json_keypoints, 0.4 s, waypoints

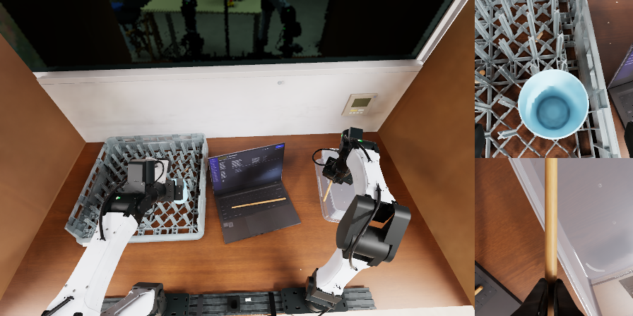R 366 -384 168, 24 -11 -97, -55 -84 -4, 7. L 329 214 230, 67 -8 -74, -10 -100 2, 92. Camera -62 -15 852, 63 -1 -78, -4 -100 -2
{"right": {"points": [337.6, -370.6, 284.2, 373.5, -372.6, 168.9, 358.9, -394.7, 167.8]}, "left": {"points": [249.4, 224.1, 319.0, 324.0, 158.6, 231.4, 334.6, 269.9, 228.6]}}

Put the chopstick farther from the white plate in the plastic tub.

{"right": {"points": [363.5, -478.8, 251.8, 392.8, -473.7, 135.2, 389.7, -493.5, 135.2]}, "left": {"points": [250.3, 223.6, 319.5, 324.1, 157.9, 231.1, 335.1, 269.9, 228.8]}}
